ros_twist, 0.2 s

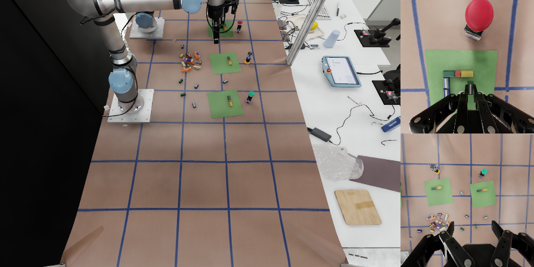R 489 -212 360, 9 -4 -100, 0 -100 4, 87. L 572 352 42, -1 0 -100, -3 -100 0, 15. Camera 416 -1107 1033, 0 47 -88, 100 1 0

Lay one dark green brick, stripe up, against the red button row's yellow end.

right_twist: {linear: {x: 0.000, y: 0.000, z: 0.000}, angular: {x: 0.00, y: 0.00, z: 0.00}}
right_gripper: {position: 0.087}
left_twist: {linear: {x: 0.000, y: -0.002, z: -0.008}, angular: {x: 0.00, y: 0.00, z: 0.00}}
left_gripper: {position: 0.015}
